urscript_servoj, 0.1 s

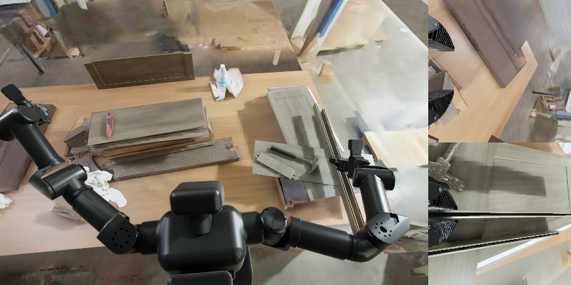R joints 90 -69 -83 -92 -79 34 18, 370 -687 224, 67 -5 -74, -8 -100 0, 12. L joints -103 50 -31 -34 56 73 33, 583 729 485, 54 54 -64, 71 -70 0, 55. Camera -175 -42 1289, 55 -3 -83, -8 -100 -2
servoj([1.5789, -1.2008, -1.4551, -1.5981, -1.3708, 0.5898, 0.3199]) # right
rq_move(227) # right
servoj([-1.7972, 0.8757, -0.5411, -0.5857, 0.9693, 1.2703, 0.5687]) # left
rq_move(123) # left

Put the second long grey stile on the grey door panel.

servoj([1.5808, -1.2105, -1.4168, -1.5875, -1.3771, 0.5581, 0.3114]) # right
rq_move(255) # right
rq_move(122) # left
